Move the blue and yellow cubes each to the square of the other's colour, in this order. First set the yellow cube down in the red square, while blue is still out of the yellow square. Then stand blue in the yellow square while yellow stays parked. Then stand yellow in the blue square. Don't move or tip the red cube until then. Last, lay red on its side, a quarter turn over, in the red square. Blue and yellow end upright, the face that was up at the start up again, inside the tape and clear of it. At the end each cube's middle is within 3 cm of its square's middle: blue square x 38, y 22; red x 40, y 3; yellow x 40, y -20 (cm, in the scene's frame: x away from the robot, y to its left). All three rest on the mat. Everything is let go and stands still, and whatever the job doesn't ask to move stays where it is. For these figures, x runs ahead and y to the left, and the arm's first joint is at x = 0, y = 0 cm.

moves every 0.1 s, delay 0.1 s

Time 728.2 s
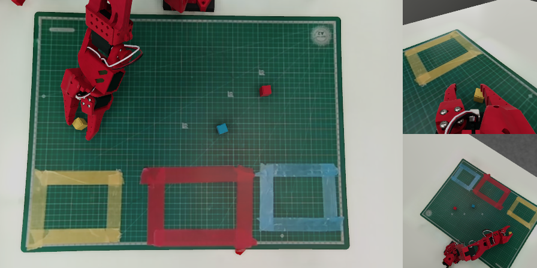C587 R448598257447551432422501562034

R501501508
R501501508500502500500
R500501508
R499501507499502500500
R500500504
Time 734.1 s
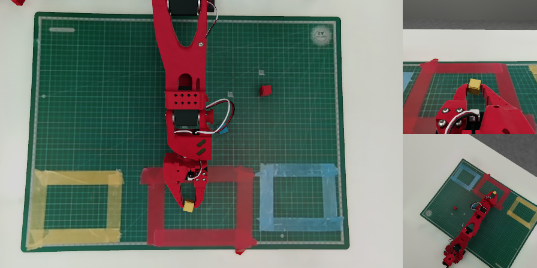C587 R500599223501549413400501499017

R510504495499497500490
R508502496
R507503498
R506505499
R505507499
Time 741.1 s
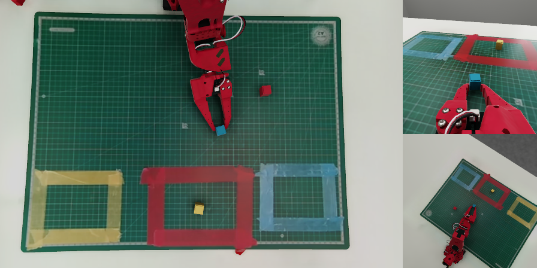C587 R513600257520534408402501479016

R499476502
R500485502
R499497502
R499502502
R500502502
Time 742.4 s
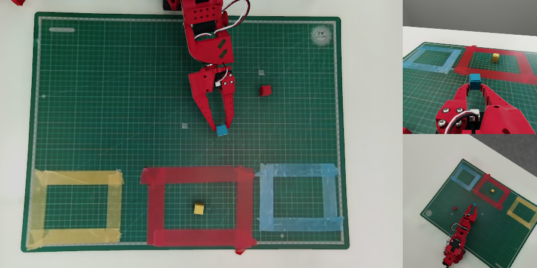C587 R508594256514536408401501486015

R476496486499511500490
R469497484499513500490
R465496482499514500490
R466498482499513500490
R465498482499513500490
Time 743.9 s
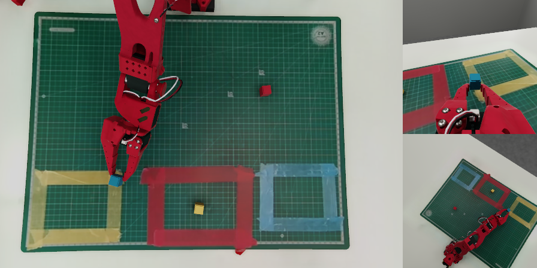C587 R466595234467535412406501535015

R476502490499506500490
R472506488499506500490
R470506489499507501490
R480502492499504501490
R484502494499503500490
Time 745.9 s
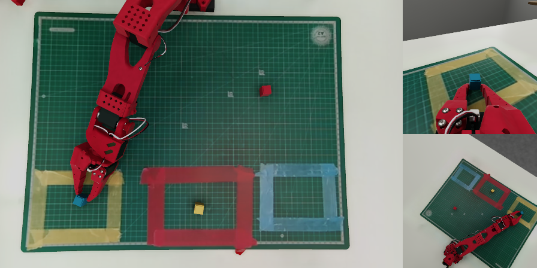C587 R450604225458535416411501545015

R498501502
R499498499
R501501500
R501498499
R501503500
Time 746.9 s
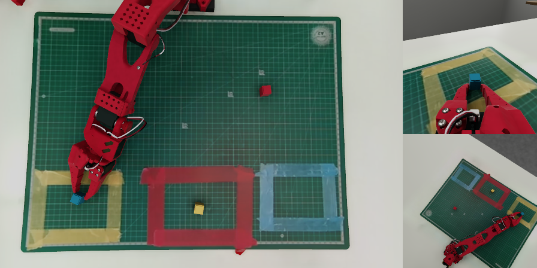C587 R449604226457535417411501546015

R499499500500500500518
R499499500500500500518
R502491506499500500515
R506484512
R519483512501497500500
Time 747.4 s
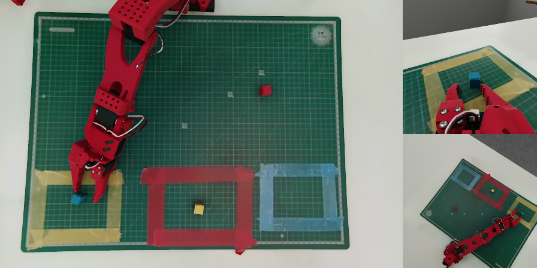C587 R450602228457535417411501546032

R530488509502493499500
R532492506502493499500
R536493501501491499500
R535494500501490500500
R538495499501489500500
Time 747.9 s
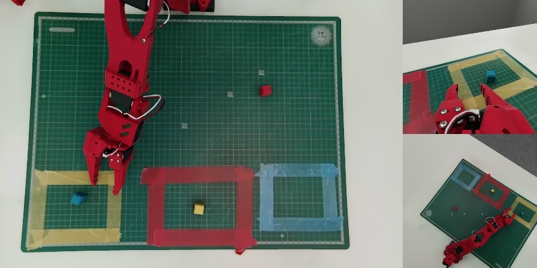C587 R464597231467537413406501535032

R524496499501493500500
R524497498501493500500
R532497497501490500500
R541497496501488500500
R524499498501493500500
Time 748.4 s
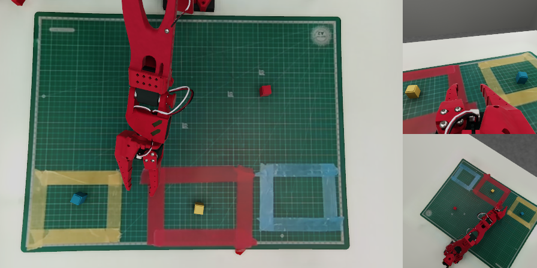C587 R480595230482538409402501520032

R524500496501493500500
R530501495501491500500
R534502494501490500500
R524502496501493500500
R519503495501494500500
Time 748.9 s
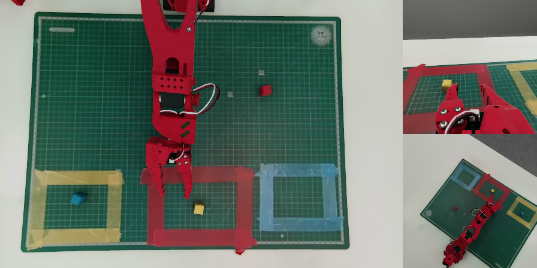C587 R492594228494537407400501507032

R516507494502495500500
R514506494501496500500
R512504495500497500500
R510504497500497500500
R509504497
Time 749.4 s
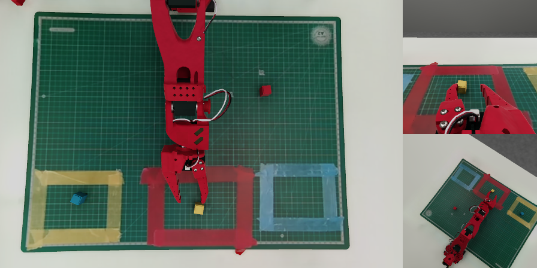C587 R498596226499538408400501501032

R509504497501497500500
R510504497501497500500
R509504497
R506503498
R504501499
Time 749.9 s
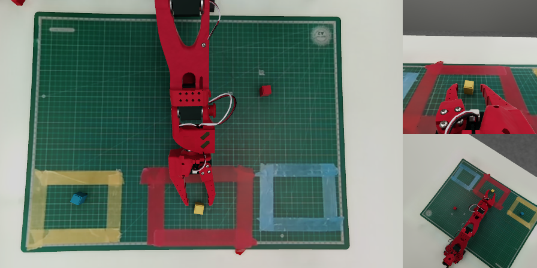C587 R501597224502539408400501498032

R503501500
R503501500
R503501500
R503501500
R502501500
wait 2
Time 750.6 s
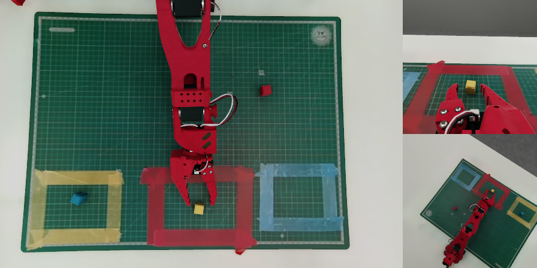C587 R501598224503539408400501497032

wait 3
R501505497
R500507494
R501508495
R501506496
R501506496
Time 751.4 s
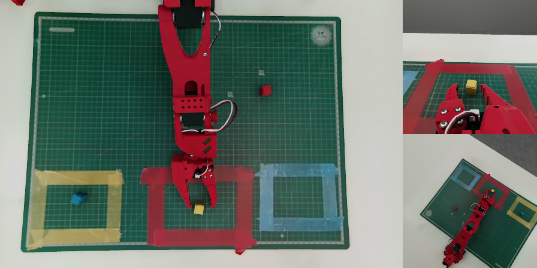C587 R502601222503539408400501497032

R500506496500500501500
R500506496
R500505496
R500502498
hold
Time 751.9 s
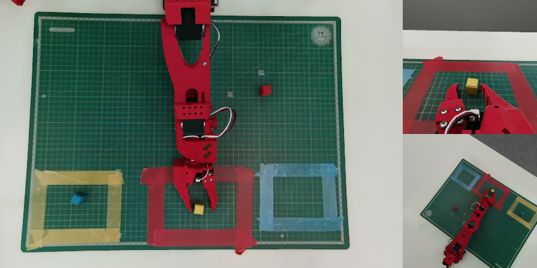C587 R502604220503539408400501497032

hold
hold
R500499500500500500477
R500500500500500500477
R500500500500500500483
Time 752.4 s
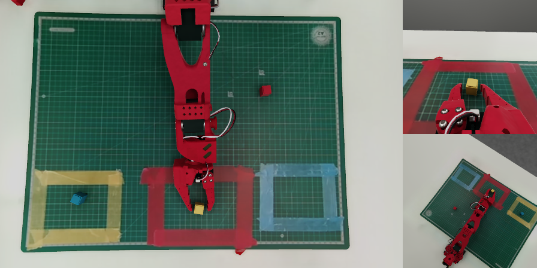C587 R502604220503539408400501497016

R500499500500500500494
R500500500500500500494
R500500500500500500494
R500493500
R500487500
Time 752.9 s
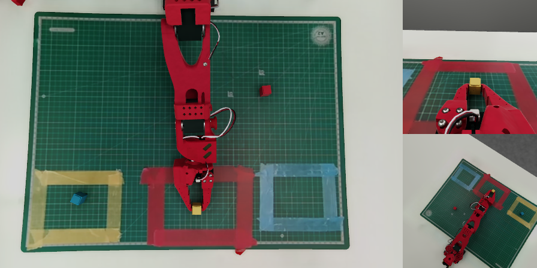C587 R502604220503540408400501497016

R500478500
R500474500
R500484500
R500495500
hold
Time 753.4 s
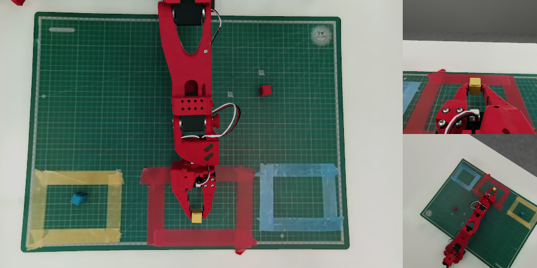C587 R502595220503539408400501497016

hold
hold
R515499504501496500490
R530496506500491500490
R529495505500492500490
R526497505500493500490
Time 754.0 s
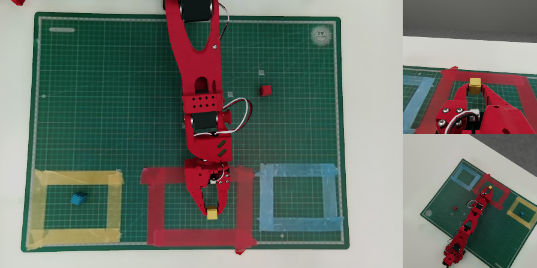C587 R511594222511540409401501488015

R531498506499491500490
R537499507500489500490
R522498504500494500490
R522500504500494500490
R530501505499492499490
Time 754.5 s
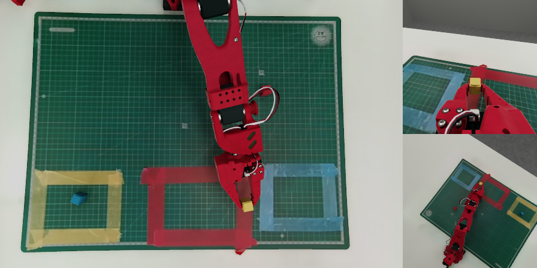C587 R524594225523541412403501475015

R538500506498489499490
R522504504500494500490
R522505503500494500490
R526507504500493500490
R528508506500492500490
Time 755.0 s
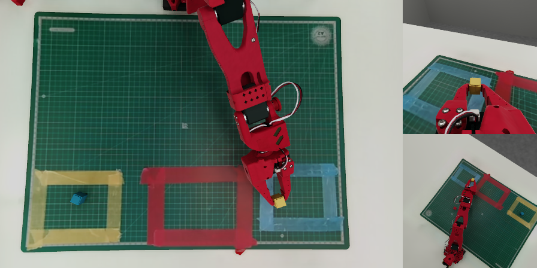C587 R540596228537540416408501460015

R517504503499496500490
R512506501499497499490
R511508501500497500490
R510509502
R508505501499498499490
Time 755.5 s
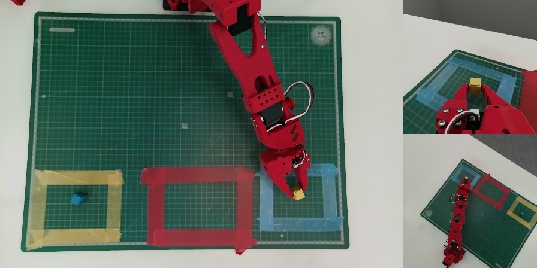C587 R547600229542540419411501454015

R505504500
R503505500
R502505500
R501508500
R501507499
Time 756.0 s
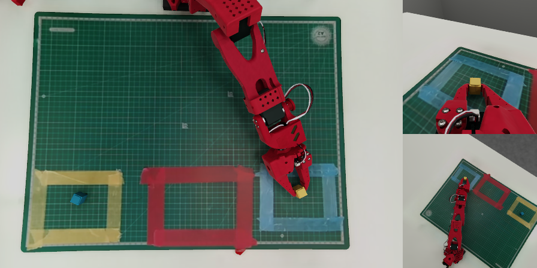C587 R549602229543540419412501453015

R501504499
hold
hold
hold
hold
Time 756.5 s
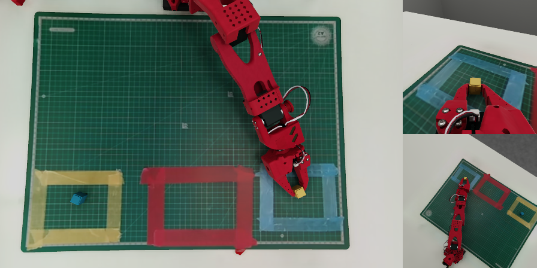C587 R549604229544539419412501453015

R498500499500500500519
R496501498500501500519
R494494504500501500516
R492485509500501500505
R488482520506502500500
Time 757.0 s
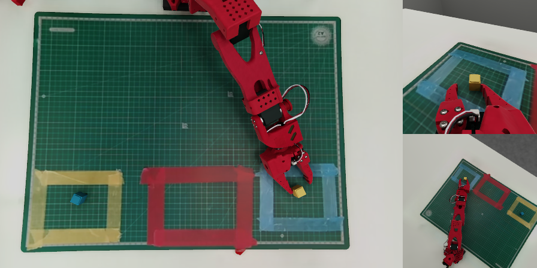C587 R548603231543541420412501453033

R486484528512503499500
R490493520509503499500
R492494521509502499500
R491493529513503499500
R493492523510502499500
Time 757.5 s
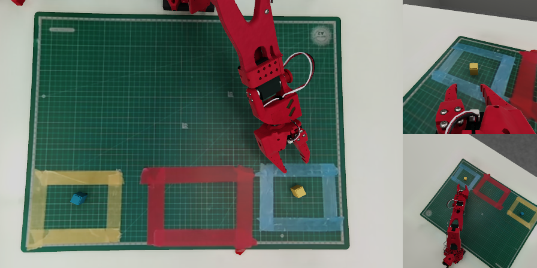C587 R543596243541554426410510458033

R492496524511502499500
R490496531514503499500
R493495524510502499500
R493497524510502500500
R491497531513503500500
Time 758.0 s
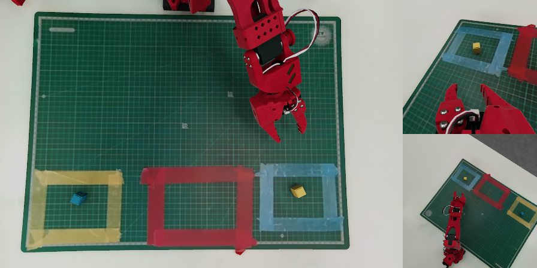C587 R539595256538567437408519464033

R493498525510502500500
R493500524510502501500
R493500526511502501500
R493501524509502501500
R495501516506502501500
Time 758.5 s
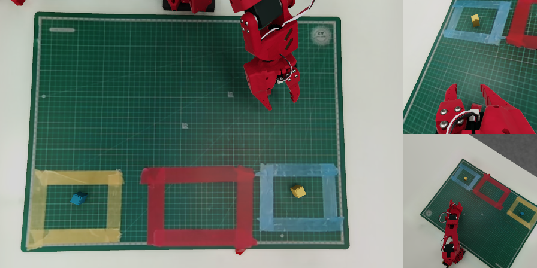C587 R536594268535578448407523471033

R496503512505501501500
R496505511505502501500
R497506510505502501500
R498504508504501501500
R497504507503501501500
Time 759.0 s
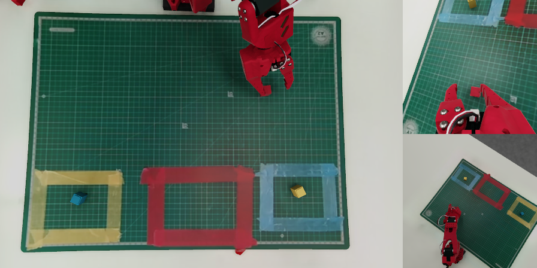C587 R534597274532584456406523475033

R497504507503502500500
R498504507503502500500
R498504507503501501500
R498502504
R499500502
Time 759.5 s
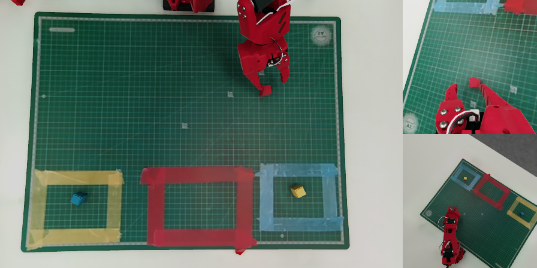C587 R533598277531586459405524478033

hold
hold
hold
R497503498500502500500
R495505495500504500500
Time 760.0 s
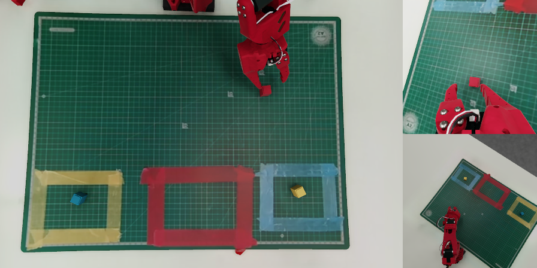C587 R533599277531586460405524478033

R496504496500503500500
R498505497
R498507497
R498509497
R498509497
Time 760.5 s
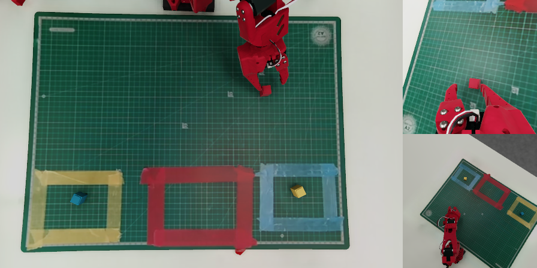C587 R534601276532585459406524478033

R498509497
R498507498
R497503498
R497501498
R498501498
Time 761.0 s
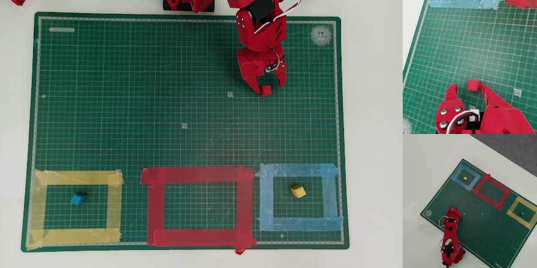C587 R534603276532586459406524478033

R498501498
R497501498
R498500498
hold
hold
hold
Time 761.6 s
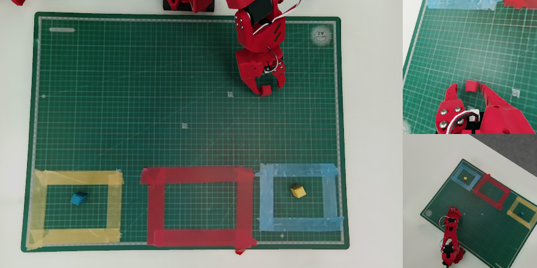C587 R533603276531586459405524479033

R500500500500500500475
R500500500500500500475
R500500500500500500483
R500500500500500500494
R500500500500500500494
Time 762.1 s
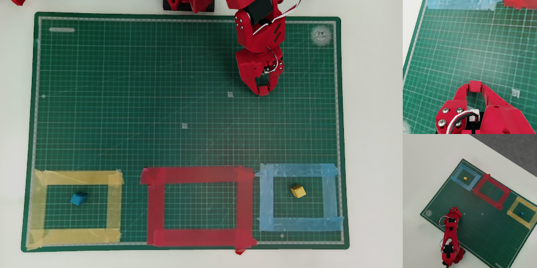C587 R533603275531585458405524479016

R500500500500500500494
R500494500
R500487500
R501478499501506496490
R501471498500512492490
R502479497499508493490
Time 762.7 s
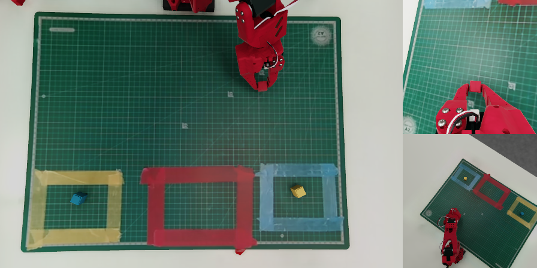C587 R532599277529587461404526486016

R502492498498502497490
R501497498
R501497499
R501497499
R501497499
R501498499
hold
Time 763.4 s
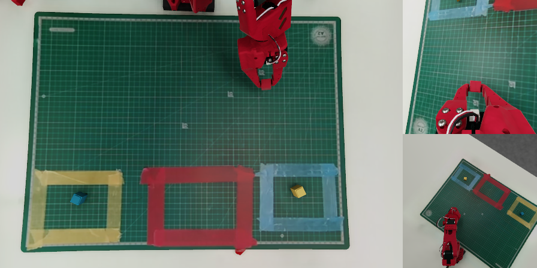C587 R533596276531586459405529490015

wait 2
R497498494501507497490
R495497489501515493490
R493498487502518492490
R493498487502518492490
R493498486501518491490
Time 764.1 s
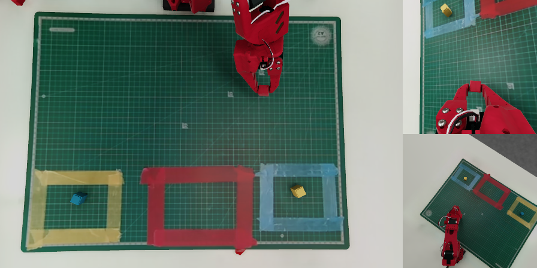C587 R530593271530582452410541513015

R493500487502517491490
R492501488502517491490
R492500487502517491490
R492501487502517491490
R492500487501517491490
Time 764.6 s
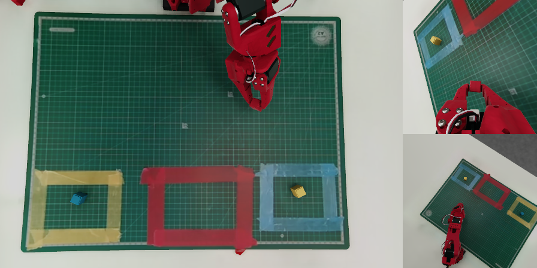C587 R527592264528579445426554540015

R492501487501517490490
R492501486501516490490
R492502487501516490490
R492501487501516489490
R491502487501516489490
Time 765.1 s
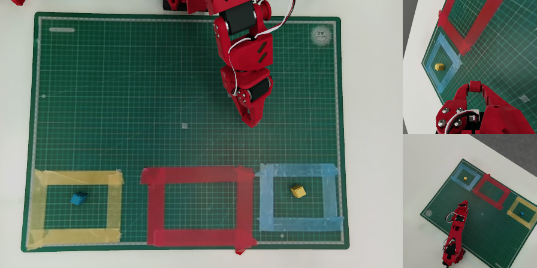C587 R523592257525574438454566559015

R491501487501516489490
R491502487501516489490
R492502486500515489490
R491502487500515488490
R491502487500516488490
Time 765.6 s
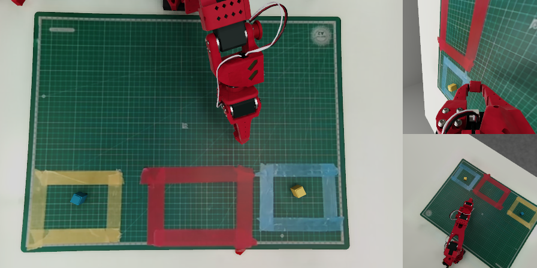C587 R518592250521569431487572568015

R491503487501515488490
R491503487500515488490
R491502487499515487490
R491503487500514487490
R490504487500514487490
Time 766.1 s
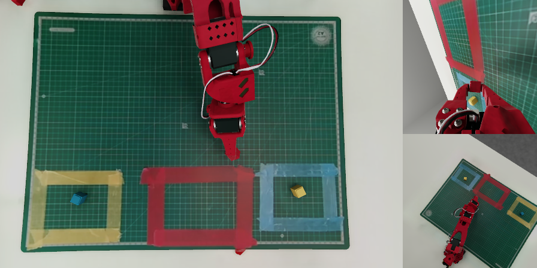C587 R514592243517564425523571566015

R490504487499514487490
R491504487499514487490
R491504487499514486490
R491504487498513486490
R491504486498513486490
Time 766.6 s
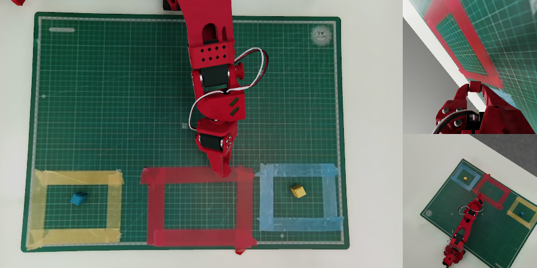C587 R509593236513558420556562554015

R491506487499513486490
R490506487499513486490
R491507487498513485490
R491506487497512485490
R491507488498512485490
